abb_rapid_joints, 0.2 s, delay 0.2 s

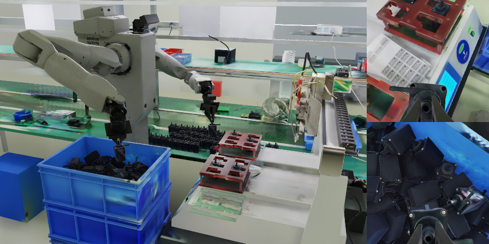R joints -40 -116 66 114 -24 45 75, 243 -534 434, -29 40 -87, 79 61 2, 12. L joints 42 45 -60 -118 56 49 1, 511 -26 392, 37 -66 -65, -88 -47 -2, 11. Camera 972 -1714 1017, -33 88 -34, 94 35 0
T_ROB_R: MoveAbsJ [-39.5,-115.6,66.5,113.5,-23.7,45.4,75.2], vmax, fine, tool0;
T_ROB_R: g_MoveTo 12.2;
T_ROB_L: MoveAbsJ [41.9,45.3,-60.4,-118.3,55.6,48.7,0.9], vmax, fine, tool0;
T_ROB_L: g_MoveTo 10.9;

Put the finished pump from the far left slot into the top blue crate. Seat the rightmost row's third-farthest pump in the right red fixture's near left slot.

T_ROB_R: MoveAbsJ [-40.2,-113.2,74.7,111.7,-13.4,47.2,68.1], vmax, fine, tool0;
T_ROB_R: g_MoveTo 0.0;
T_ROB_L: MoveAbsJ [58.1,37.6,-71.3,-107.5,52.8,48.7,15.9], vmax, fine, tool0;
T_ROB_L: g_MoveTo 0.0;
